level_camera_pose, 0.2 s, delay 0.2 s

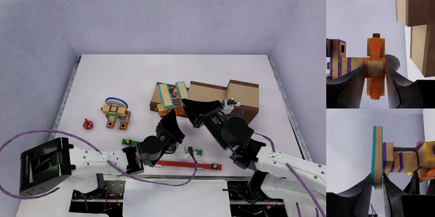R 67 558 351, -52 -5 86, -13 99 -2, 15. L 25 641 344, 61 9 79, -14 99 -1, 31. Camera 836, -2 86 51, 100 2 0
R517639338448495586487599498015 L506660336561509579486599499031

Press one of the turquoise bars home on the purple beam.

R517640338449495586487599498000 L506660336561509579486599499044
